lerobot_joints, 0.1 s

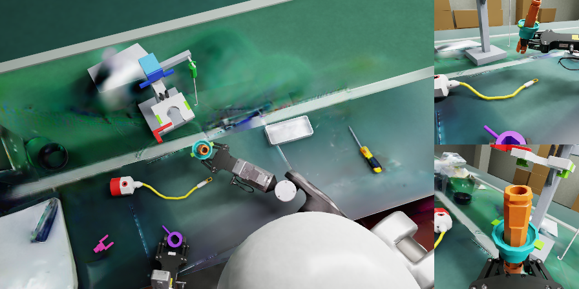R joints -19 14 -13 -103 -6 -10 10, 433 -73 109, 86 51 -4, 50 -83 23, 26. L joints 38 45 24 -113 -18 -11 1, 263 126 20, 75 -55 -36, -59 -81 1, 45. Camera 153 50 1059, 28 -17 -95, -52 -86 0
{"right_j1.pos": -18.6, "right_j2.pos": 13.9, "right_j3.pos": -12.7, "right_j4.pos": -103.2, "right_j5.pos": -5.7, "right_j6.pos": -9.8, "right_j7.pos": 10.2, "right_grip.pos": 37, "left_j1.pos": 38.2, "left_j2.pos": 45.2, "left_j3.pos": 24.3, "left_j4.pos": -112.6, "left_j5.pos": -17.6, "left_j6.pos": -10.7, "left_j7.pos": 1.0, "left_grip.pos": 65}

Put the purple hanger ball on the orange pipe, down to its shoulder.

{"right_j1.pos": -17.8, "right_j2.pos": 14.6, "right_j3.pos": -12.5, "right_j4.pos": -102.4, "right_j5.pos": -4.9, "right_j6.pos": -10.9, "right_j7.pos": 11.6, "right_grip.pos": 0, "left_j1.pos": 40.5, "left_j2.pos": 48.6, "left_j3.pos": 22.1, "left_j4.pos": -119.1, "left_j5.pos": -18.8, "left_j6.pos": -7.6, "left_j7.pos": 2.2, "left_grip.pos": 0}
